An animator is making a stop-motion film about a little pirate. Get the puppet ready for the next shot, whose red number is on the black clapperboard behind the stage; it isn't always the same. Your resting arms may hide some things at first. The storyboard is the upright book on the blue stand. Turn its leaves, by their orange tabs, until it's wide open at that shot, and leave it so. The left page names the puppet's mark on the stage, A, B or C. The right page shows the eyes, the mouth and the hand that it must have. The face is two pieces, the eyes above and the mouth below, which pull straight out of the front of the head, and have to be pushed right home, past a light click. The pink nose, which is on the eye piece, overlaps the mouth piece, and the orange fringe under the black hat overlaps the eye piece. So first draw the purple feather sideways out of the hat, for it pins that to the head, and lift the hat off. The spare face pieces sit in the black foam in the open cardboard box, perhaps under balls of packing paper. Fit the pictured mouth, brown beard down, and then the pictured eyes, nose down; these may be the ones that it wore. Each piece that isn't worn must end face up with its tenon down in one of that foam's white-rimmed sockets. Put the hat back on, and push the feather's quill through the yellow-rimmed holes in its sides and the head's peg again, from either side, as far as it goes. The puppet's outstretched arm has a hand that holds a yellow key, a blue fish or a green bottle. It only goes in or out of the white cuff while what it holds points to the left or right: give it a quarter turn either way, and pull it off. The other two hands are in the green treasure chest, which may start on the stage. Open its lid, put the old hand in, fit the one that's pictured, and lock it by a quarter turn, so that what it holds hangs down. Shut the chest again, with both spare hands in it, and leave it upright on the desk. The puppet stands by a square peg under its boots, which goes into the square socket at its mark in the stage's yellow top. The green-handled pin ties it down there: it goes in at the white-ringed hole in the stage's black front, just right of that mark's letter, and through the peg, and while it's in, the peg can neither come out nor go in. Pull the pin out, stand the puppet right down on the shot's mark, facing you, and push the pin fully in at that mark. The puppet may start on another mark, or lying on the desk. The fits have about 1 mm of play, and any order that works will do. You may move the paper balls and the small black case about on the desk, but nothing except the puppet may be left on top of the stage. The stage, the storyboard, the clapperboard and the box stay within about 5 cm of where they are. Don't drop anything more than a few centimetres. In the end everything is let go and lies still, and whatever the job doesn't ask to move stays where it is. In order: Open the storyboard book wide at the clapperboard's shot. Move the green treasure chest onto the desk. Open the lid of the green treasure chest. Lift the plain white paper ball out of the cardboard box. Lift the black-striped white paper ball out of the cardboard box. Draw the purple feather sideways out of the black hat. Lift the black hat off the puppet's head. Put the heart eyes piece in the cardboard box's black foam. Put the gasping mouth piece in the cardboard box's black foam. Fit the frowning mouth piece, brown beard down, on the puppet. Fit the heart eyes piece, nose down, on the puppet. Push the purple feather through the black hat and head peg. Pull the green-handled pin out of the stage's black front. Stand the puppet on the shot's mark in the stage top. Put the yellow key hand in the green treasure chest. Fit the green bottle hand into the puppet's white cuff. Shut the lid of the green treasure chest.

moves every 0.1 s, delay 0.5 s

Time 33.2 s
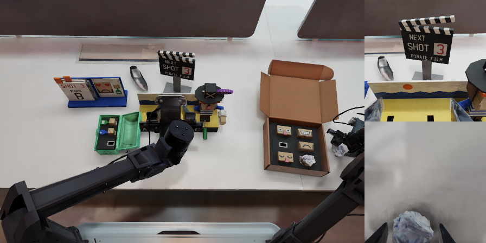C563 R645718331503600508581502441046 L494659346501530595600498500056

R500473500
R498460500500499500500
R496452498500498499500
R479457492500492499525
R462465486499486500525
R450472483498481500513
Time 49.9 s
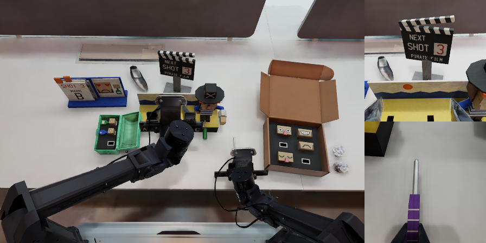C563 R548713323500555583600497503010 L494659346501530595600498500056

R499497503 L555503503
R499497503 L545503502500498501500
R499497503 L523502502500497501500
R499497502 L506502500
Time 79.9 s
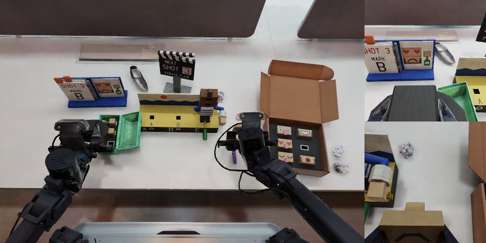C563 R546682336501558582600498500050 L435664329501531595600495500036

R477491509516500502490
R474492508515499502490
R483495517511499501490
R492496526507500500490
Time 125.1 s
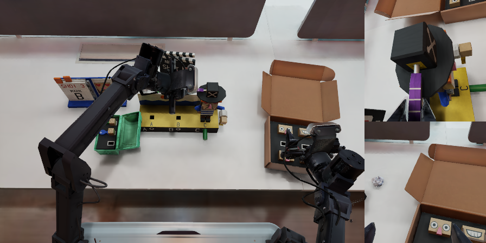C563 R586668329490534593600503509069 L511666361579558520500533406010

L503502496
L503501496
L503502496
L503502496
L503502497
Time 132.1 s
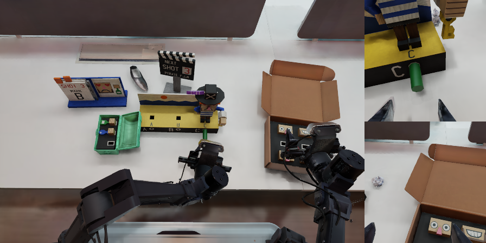C563 R586668329490534593600503509069 L523707331511538592599507485035

L498494503502498498500
L498494503502498498500
L499495503
L499496502
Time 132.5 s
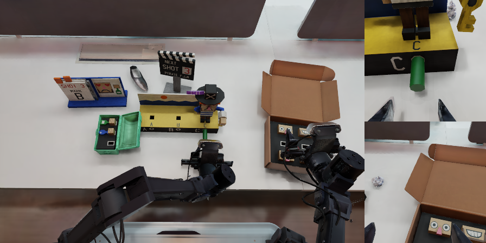C563 R586668329490534593600503509069 L523712335503538593600502496035

L500497501
L500498501
hold
hold
hold
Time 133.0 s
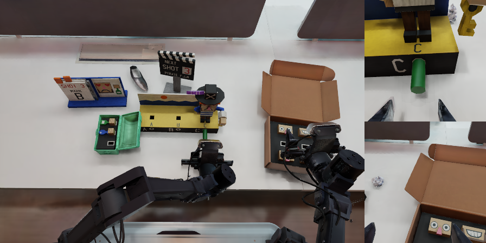C563 R586668329490534593600503509069 L523711335502537593600501498035

hold
hold
L502501507501501499500
L503503514501501497500
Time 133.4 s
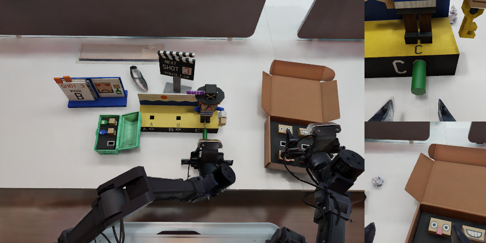C563 R586668329490534593600503509069 L522711335502536593600500498035

L504507519501501497500
L503512518
L502513517
L501513516
L502510509
L502507503
L503504499499502501495
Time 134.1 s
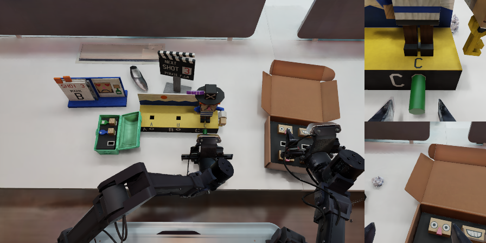C563 R586668329490534593600503509069 L523710341502534594600496499035

L503505498499502501495
L503505498499502501495
L503505498499502501495
L503504498499501501495
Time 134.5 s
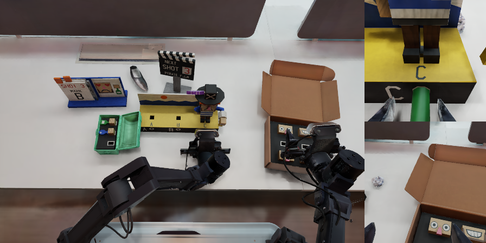C563 R586668329490534593600503509069 L522713346502534594600496500035

L501503499500501501495
L500502499500500501495
L500501500500500500495
L499501500500500500495
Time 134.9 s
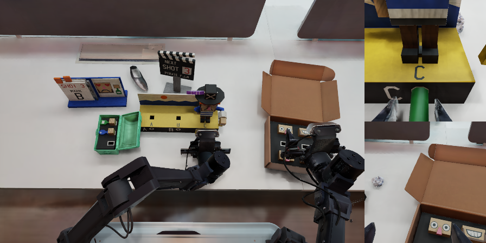C563 R586668329490534593600503509069 L522713346502534594600496499029

L499501500500500500495
L500501500500500500495
L500500500500500500495
L500500500500500500495
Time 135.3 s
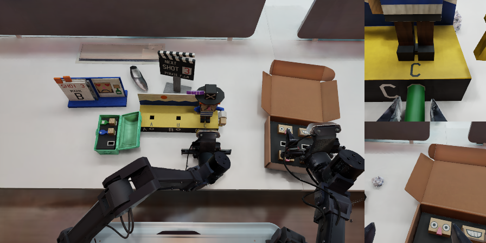C563 R586668329490534593600503509069 L523714346503534594600497498023

L500500500500500500495
L500500500500500500495
L500500500500500500495
L499499495500500500508
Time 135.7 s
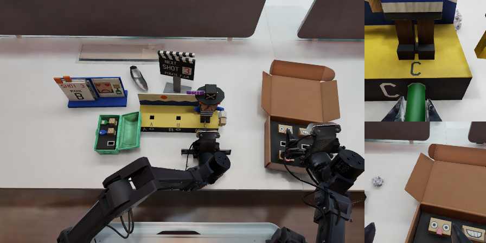C563 R586668329490534593600503509069 L523714346503534594600497498017

L498499490
L499499485
L499499484
L499498485
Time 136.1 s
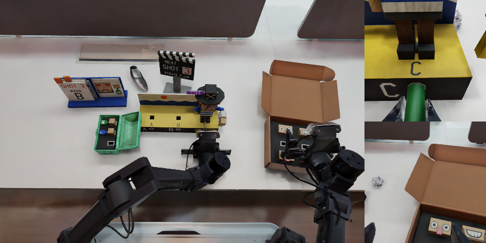C563 R586668329490534593600503509069 L523714346503534594600497498016

L500497485
L500497490
L500497496
L500497499
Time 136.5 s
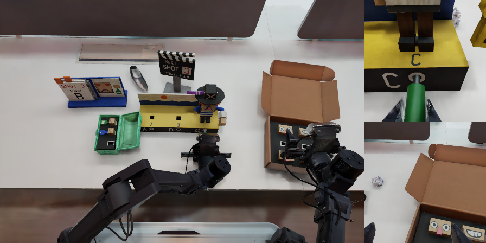C563 R586668329490534593600503509069 L523714343503534594600497497016

L500497499
L500497499
L500497499
L500497500
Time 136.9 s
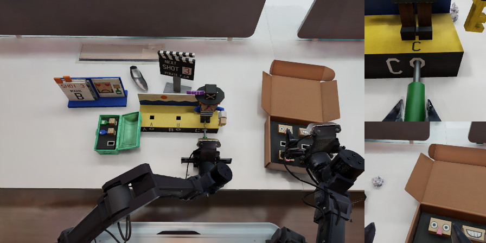C563 R586668329490534593600503509069 L523715338503534594600498498016

L500497500
L500498500
L500498500
L500498501
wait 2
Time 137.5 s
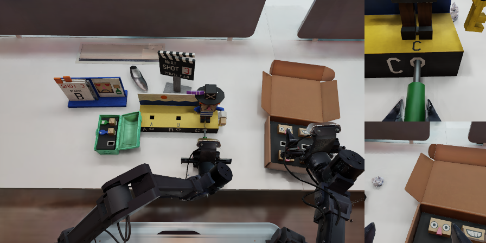C563 R586668329490534593600503509069 L523715338503535594600498497016

R485502504501501500500 L499498489
R470504507502502500500 L498498478501499500500
R456507511504503500500 L498497469
R451509513505505500500 L498499467501500500500
R448508515505506501500 L479497475504500500500
R449506516506508501500 L458495483508498501500
R448505515507508501500 L456492493510497500500
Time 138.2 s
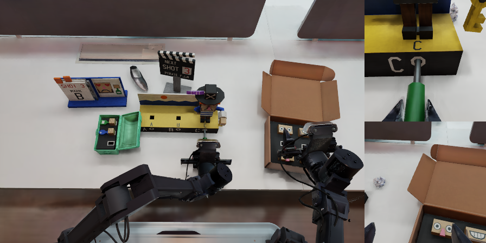C563 R584668330491534593600503509069 L522714337503535594600497497016

R448504515508507501500 L465489497510498499500
R447502515508507502500 L469490497508499499500
R446499516508507502500 L469492497507499500500
R451499517508506503500 L465493496508499501500
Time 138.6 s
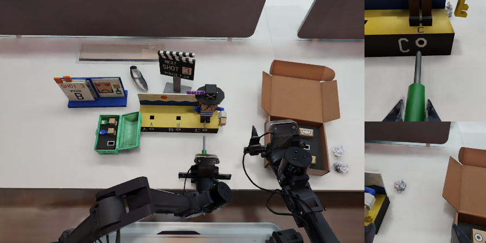C563 R563672334490531594599501510069 L521712325506532594600496495016

R456501518507505503500 L461493495509499501500
R474501524505504502500 L475494497506499501500
R489501528503503502500 L492498499
R500500519502502501500 L500503500
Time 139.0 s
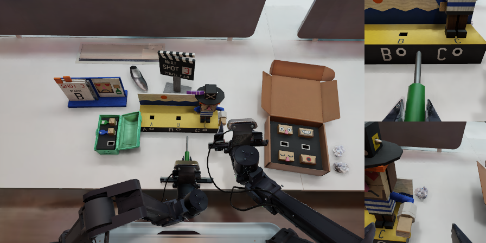C563 R540676339495526596600498506069 L506709322504521598600496497016

R500500506 L500504500
L500504500
L500505500
L500504500
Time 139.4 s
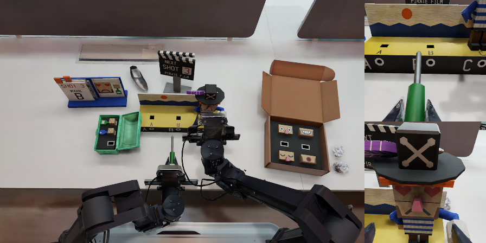C563 R522678348499519598600499501069 L493705320502511599600495499016

L501503500
hold
hold
hold
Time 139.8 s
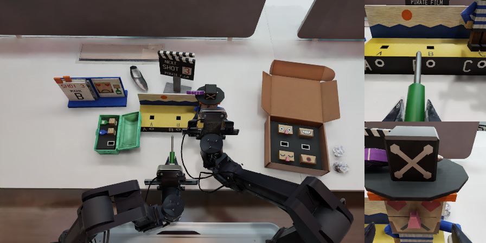C563 R522679352500518598600500499069 L493705320502511599600495499016

hold
hold
hold
hold
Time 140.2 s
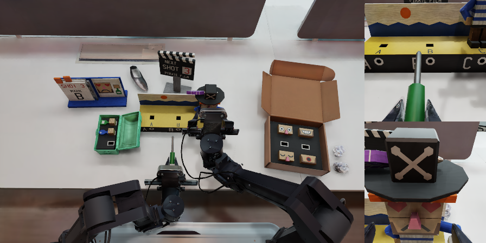C563 R522678352500518598600500500069 L493705320502511599600497498016

R500500508
R499501516
R499502521
R501502521501500501500
R502502521
R502501521501501501500
R501499514
R500498506
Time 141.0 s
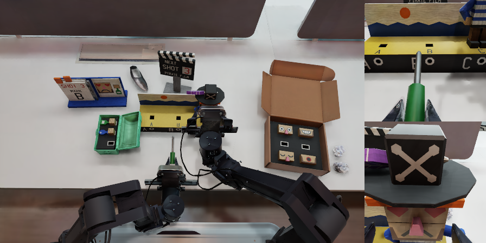C563 R521680355500518598600500500069 L493706320502511599600497498016

R500498502501500500495
R500498502500500500495
R500498502500500501495
R501499501500500500495
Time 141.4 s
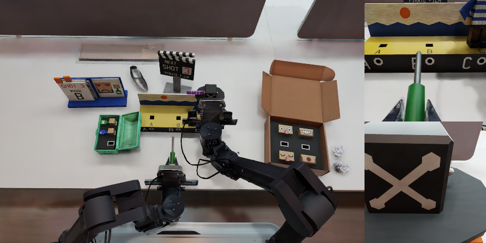C563 R522681362501518598600500499069 L493706320502511599600497498016

R501500500500500500495
R500500500500500500495
R500500500500500500495
R500500500500500500495
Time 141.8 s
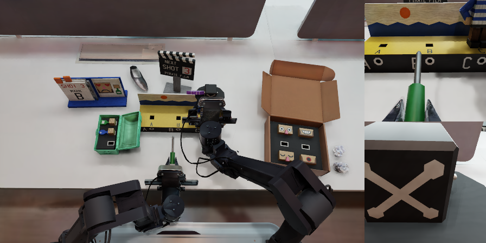C563 R522681363501518598600500499065 L493706320502511599600497498016

R500500500500500500495
R500500500500500500495
R500500500500500500495
R500500500500500500508
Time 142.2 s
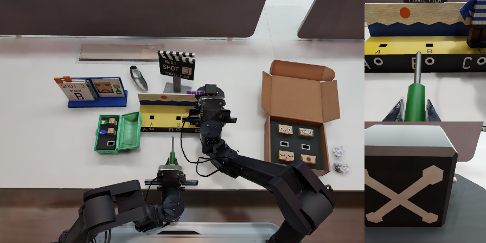C563 R522681363501518598600501499058 L493706320502511599600497498016

R500498500
R500495500
R500492499
R500489499
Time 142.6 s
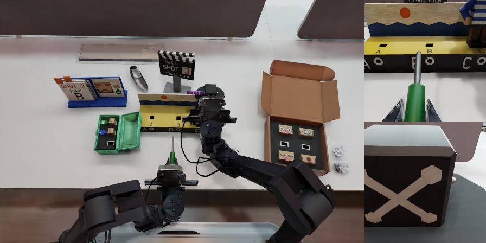C563 R522681363501518598600501499056 L493706320502511599600497498016

R500486500
R501483501
R501480501
R502476502503502502500
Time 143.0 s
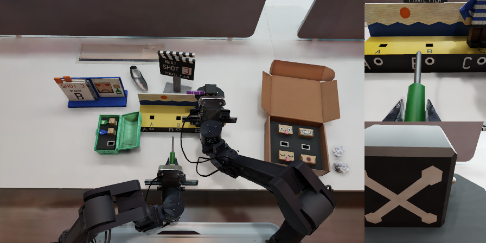C563 R522681363501518598600500499056 L493706320502511599600497498016

R502477502504502502500
R502478502506502502500
R502478502507502503500
R502478502507502503500
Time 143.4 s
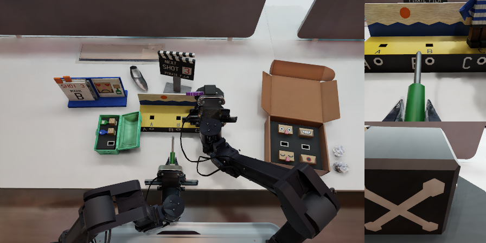C563 R522680363500521598600499500056 L493706320502511599600497498016

R502478502507502503500
R502478502507502503500
R502479502506502503500
R502480502506502503500
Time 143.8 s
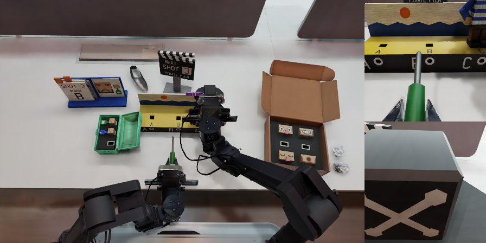C563 R522680363500524597600498501056 L493706320502511599600497498016

R501490502503502502500
R499508500
R498512500496499499500
R498510500497499499500
R498508500497499499500
R499505500
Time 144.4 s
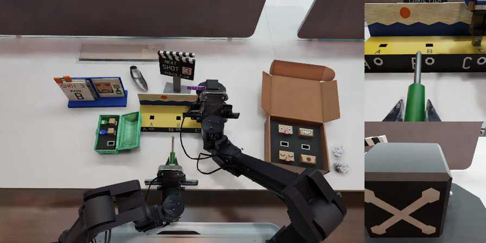C563 R522672363501516599600501498056 L493706320502511599600497498016

R499503500
hold
hold
hold
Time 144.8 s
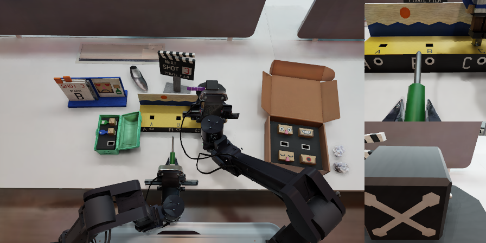C563 R522673363502517599600501498056 L493706320502511599600497498016

hold
R500496500500500500490
R500492499499500499490
R500488499
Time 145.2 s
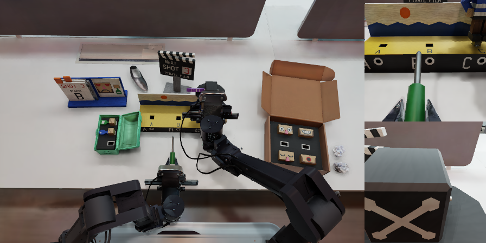C563 R522674363502518598600500498056 L493706320502511599600497498016

R501485499
R501482499501500500490
R501481499502500501490
R501486499
R500492500
R500496500
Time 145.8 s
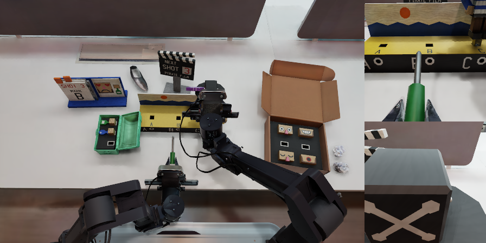C563 R522673364502520598600500499056 L493706320502511599600497498016

R500496500
R500496499
R500496499
R501497500
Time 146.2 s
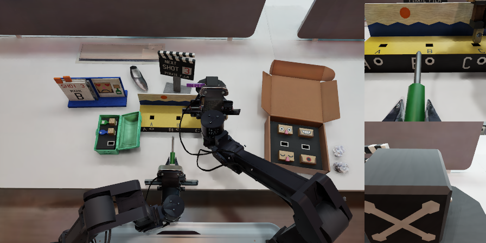C563 R522668364501519598600500499056 L493706320502511599600497498016

R501497500
R501497500
R501498500
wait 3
R496493500 L485494500498505500490
R490486501 L470489500496509501490
R471488501 L457482502495512500490
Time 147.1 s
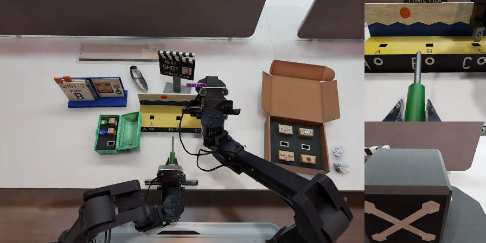C563 R522667363501518598600500499056 L493706320502511599600497498016

R455495500 L454481501494516500490
R449504500497500498490 L457484501494516501490
R454508500496501497490 L464487499494515502490
R470508501497502498490 L482496498496510503490
R481510500499502500490 L497503497497506503490
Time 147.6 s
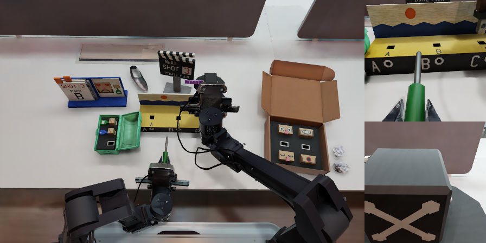C563 R519663364502517599600501498056 L485703320509515598600498491016

R493515500 L503504498499503502490
R498519500499501499490
R500513500
R501510499 L500497501
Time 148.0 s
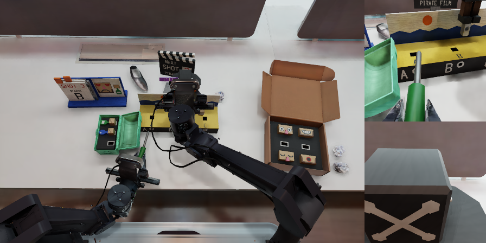C563 R500661364500517598600500500056 L468695320524521595597496476016

R501507499 L500498500
R501507500
R500506500
R501506499
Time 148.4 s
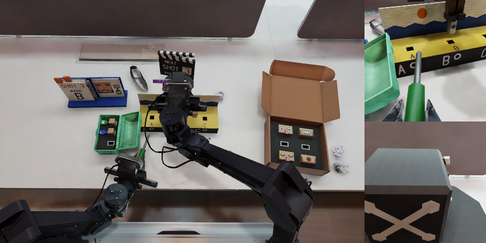C563 R497664364501517598600500499056 L468697319528525593596498472016

R501505500
R500504500
R500502500
hold
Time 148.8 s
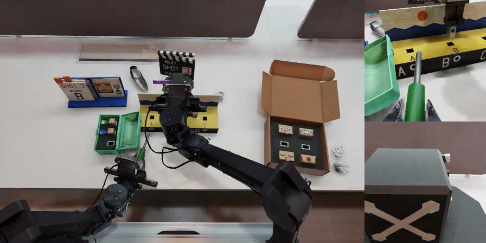C563 R497665364501517598600500499056 L468696320528523593596498472016

hold
hold
R500503499
R499505498
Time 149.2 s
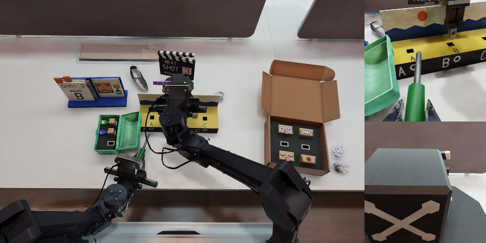C563 R497666364502518598600499499056 L468696320528523593596498472016

R498506498
R497507497
R498504498
hold
R499500500
R499502500
R499504500
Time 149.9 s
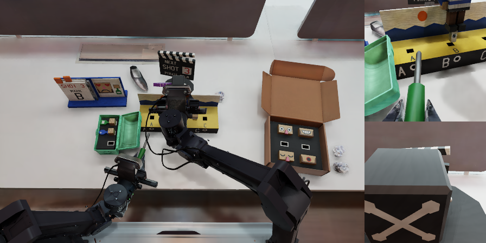C563 R497668364502519598600498498056 L468696320528523593596498472016

R500505500
R500505500
R500506500
R500505500
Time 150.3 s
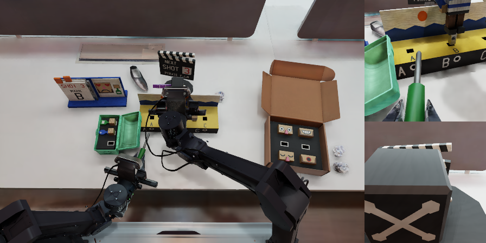C563 R497669363502518598600498498056 L468696320528523593596498472016

R500503500
hold
hold
R500504501499500500508
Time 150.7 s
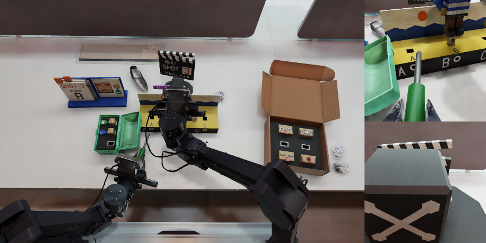C563 R497671363502518598600499498056 L468696320528523593596498472016

R501508502498500501500
R501510503
R501510503498500501500
R500510502
R500509501
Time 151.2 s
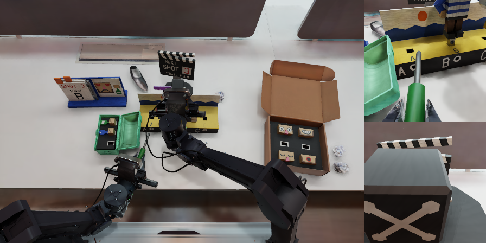C563 R497672363502518598600499498056 L468696320528523593596498472016

R500510501
R500511501
R500507500
R500503500
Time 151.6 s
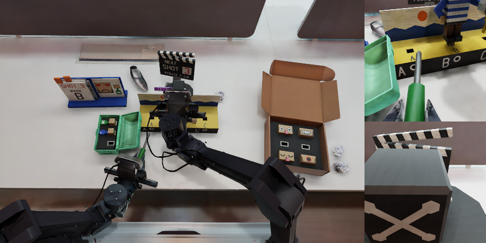C563 R497675364502520598600500498056 L468696320528523593596498472016

R500503500
R500503500
R500503500
R500503500
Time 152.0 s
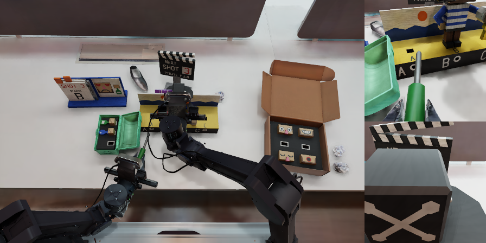C563 R497678364502520598600501497056 L468696320528523593596498472016

R500503500
R500503500
R500503500
R499502500
R499502500
R500502500
R499502500
R499502500499500499516
R499502500499500499516
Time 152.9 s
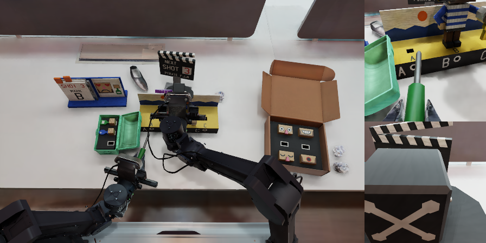C563 R497678364502520598600501497056 L468696320528523593596498472016

R500501500499500499509
hold
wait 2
R500496486
R500494473
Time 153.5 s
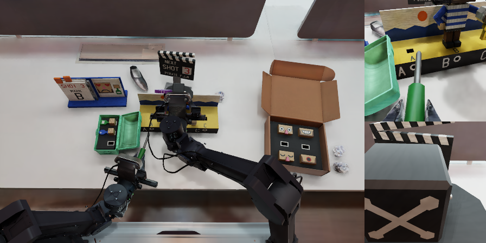C563 R497679364502521598600500498071 L468696320528523593596498472016

R504491462
R510490460
R531493466
R547496470501501500500
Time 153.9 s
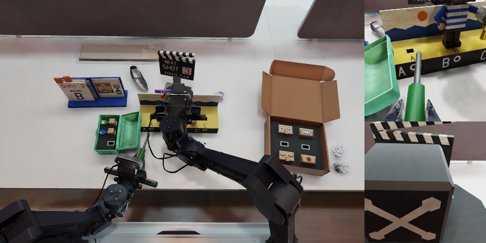C563 R497679364502521598600500498071 L468696320528523593596498472016

R556496473501500501500 L514508502498496500490
R556495474 L528517503496493500490
R554496474501498500500 L543524505495489499490
R554497474501497499500 L549528506495485499490
